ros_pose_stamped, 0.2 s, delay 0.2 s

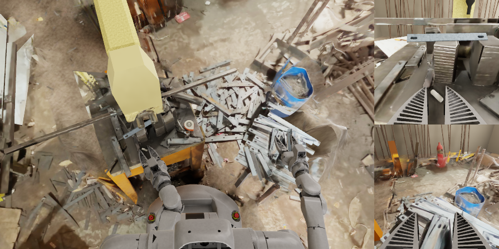R 486 -457 -29, 87 2 -49, 4 -100 2, 69. L 423 235 15, 80 43 -42, 48 -88 0, 31. Camera 28 34 1241, 39 0 -92, -2 -100 0
right_pose: {position: {x: 0.4864, y: -0.4568, z: -0.0293}, orientation: {x: -0.862, y: -0.021, z: -0.507, w: 0.000}}
right_gripper: {position: 0.0688}
left_pose: {position: {x: 0.4227, y: 0.2350, z: 0.0154}, orientation: {x: -0.816, y: -0.207, z: -0.523, w: 0.134}}
left_gripper: {position: 0.0312}

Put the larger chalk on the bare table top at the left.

right_pose: {position: {x: 0.4912, y: -0.3968, z: -0.0066}, orientation: {x: -0.862, y: -0.102, z: -0.495, w: 0.040}}
right_gripper: {position: 0.0702}
left_pose: {position: {x: 0.4219, y: 0.2336, z: 0.0116}, orientation: {x: -0.819, y: -0.206, z: -0.519, w: 0.133}}
left_gripper: {position: 0.0155}
